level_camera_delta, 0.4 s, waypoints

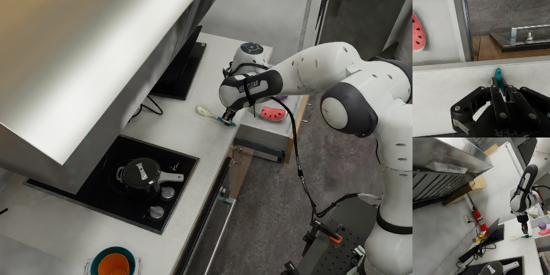R 81 1037 976, -15 99 7, -45 0 -89, 13. Camera 1243, 0 76 65, 100 0 0

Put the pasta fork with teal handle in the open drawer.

R499500502500500500487
